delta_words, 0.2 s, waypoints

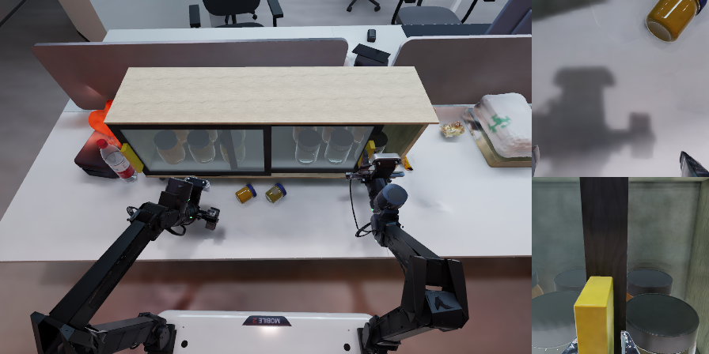R 312 651 484, -2 -9 100, 100 -1 2, 20. L -213 737 329, 15 88 45, 96 -1 -30, 88. Camera 891, -1 85 52, 100 1 0

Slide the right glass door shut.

R right 47 down 27 away 1 tipnear 5 cw 1 tipleft 1 close 1 L right 0 open 1
